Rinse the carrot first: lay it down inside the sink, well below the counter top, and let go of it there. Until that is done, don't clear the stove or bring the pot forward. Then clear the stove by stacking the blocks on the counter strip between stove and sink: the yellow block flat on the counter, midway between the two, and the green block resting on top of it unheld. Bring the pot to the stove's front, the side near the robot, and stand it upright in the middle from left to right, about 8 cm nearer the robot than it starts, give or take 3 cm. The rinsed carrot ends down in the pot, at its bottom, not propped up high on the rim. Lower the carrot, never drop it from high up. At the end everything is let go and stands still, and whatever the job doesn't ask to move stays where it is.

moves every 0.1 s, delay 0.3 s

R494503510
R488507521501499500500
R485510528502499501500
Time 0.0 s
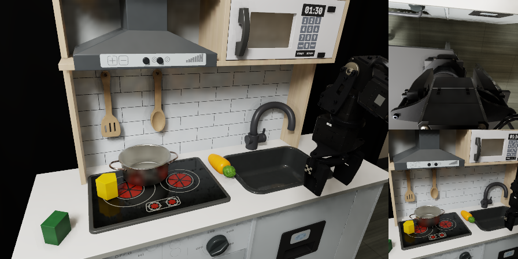C523 R551555331501600508410504456056

R483512531
R483512531501499501500
R483513531501499502500
R483513530501499502500
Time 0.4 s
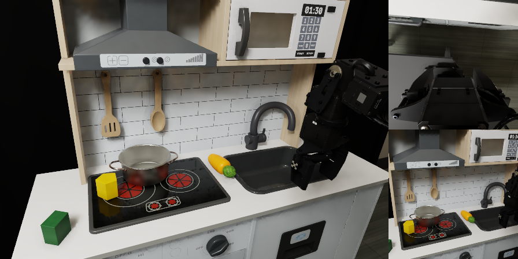C523 R547558339500599510410505457056

R482513530501499502500
R481513530502498502500
R482513530502498502500
R481514530502499503500
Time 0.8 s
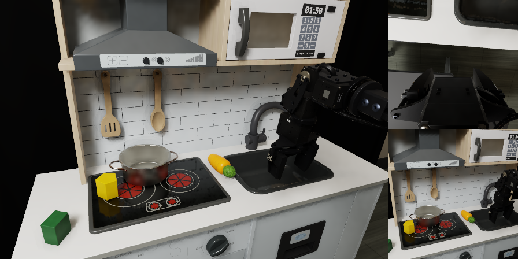C523 R542562351497599514410504456056

R481515530502499503500
R481515529501499502500
R482514529501499502500
R481514530502499502500
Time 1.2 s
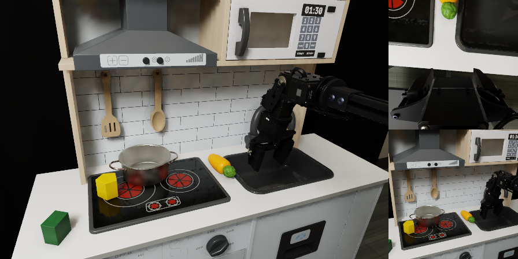C523 R536565363494598519411503455056

R481515530502499502500
R481515527501498502500
R483513524
R486511518500499501500
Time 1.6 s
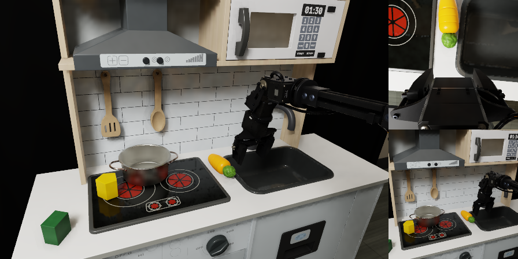C523 R530569375491597523411502454056

R488510515
R489509513
R490508511501499501500
R491507509
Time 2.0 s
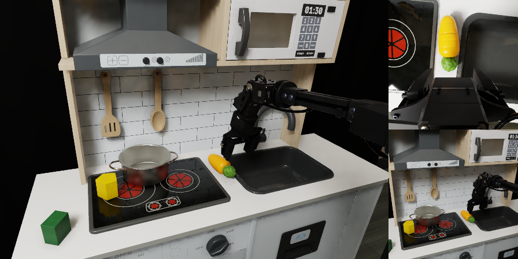C523 R526572383489597523411501454056

R492505506
R492505506
R492506506
R492506506
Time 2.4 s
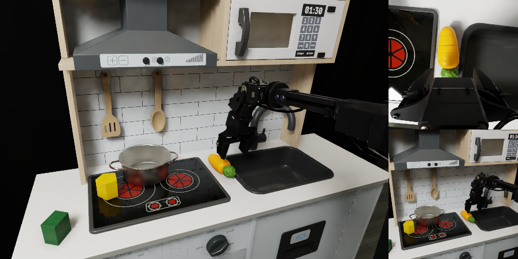C523 R524573386489596524411501454056

R492506506
R493504504
R494504502
R495503500
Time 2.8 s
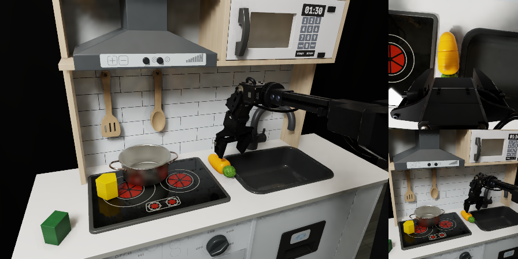C523 R523574389489596524411501454056

R495503500
R495504500
R495503500
R496502500
R498501500
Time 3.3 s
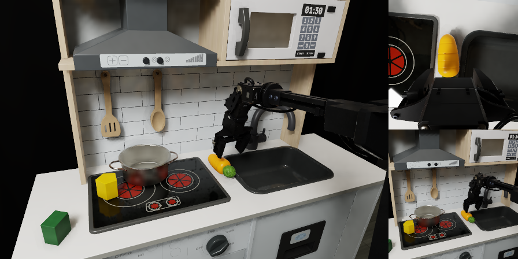C523 R523574389489596524412501453056

hold
hold
hold
R498512500
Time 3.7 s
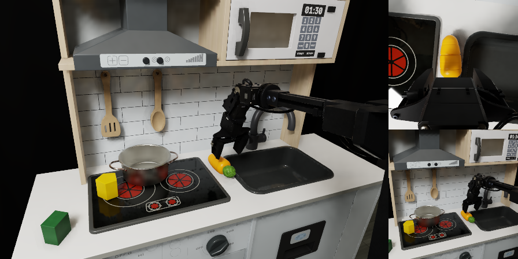C523 R522575389488596524412501453056

R496522501500499501500
R497526500
R499524500
R499517501
R499514500
R500510499499499499470
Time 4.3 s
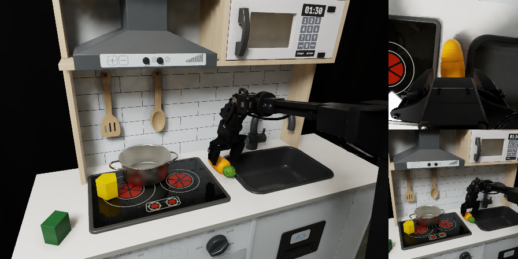C523 R520582391487596526411500454056

R500505498499499499470
R501502499500499499482
R501502499500499499491
R501502498499499499491
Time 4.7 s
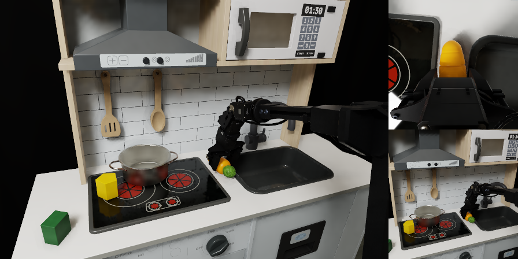C523 R520585391487596525412500453036

R501502498499499499491
R504489499
R507475501
R512465501
R515461501
R512472500502501501490
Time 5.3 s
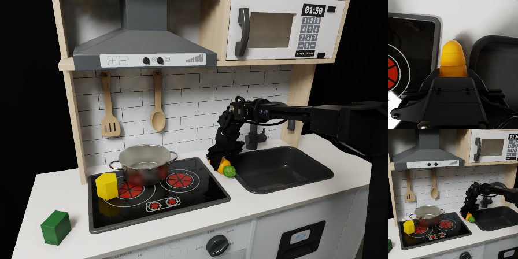C523 R520584390488597523412500452036

R506484501503501502490
R503493500
R502493500
R502493500
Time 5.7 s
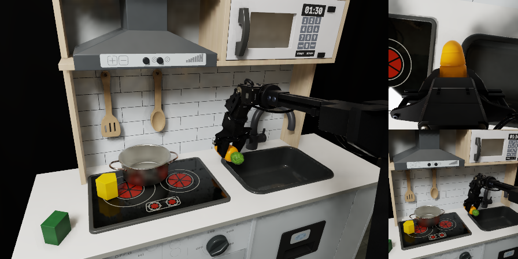C523 R523575391488596523412500452035

R502494500
R502495500
R501497500
hold
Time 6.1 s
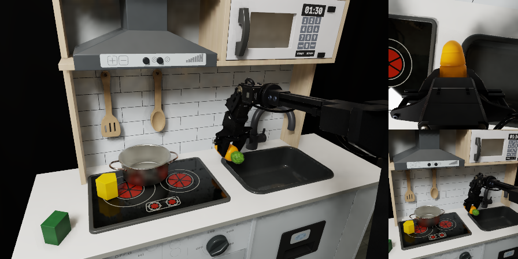C523 R523575391487596524412500452035

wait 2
R510506501500502500490
R519514503500503500490
R526518505499505499490
R529520506500507500490
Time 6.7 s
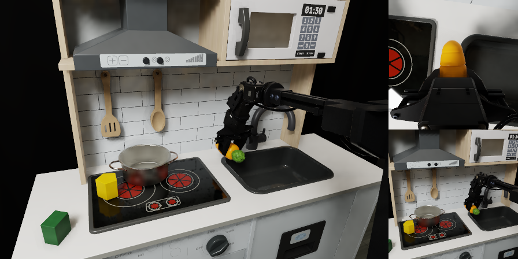C523 R524574391487596524412500452035

R529522507500507500490
R529524506499508500490
R527524506499508500490
R527525505499507500490
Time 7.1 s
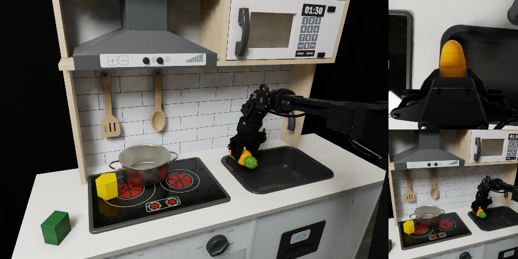C523 R535580392489596525409500459035

R522529504499506500490
R518529503498505499490
R512524501498504499490
R507522501
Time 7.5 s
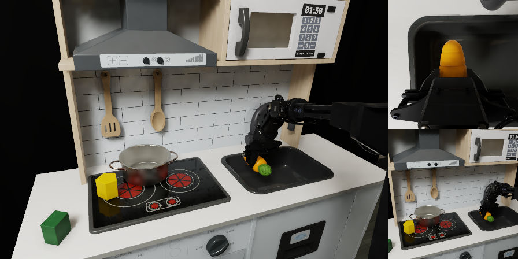C523 R545587395491595528405501468035

R504520500
R503519500
R502517499
R501513499
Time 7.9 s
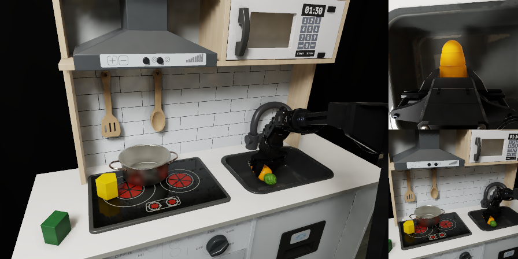C523 R548593396492596528404501471035

R500512499
R500513500
R500515499
R500514499
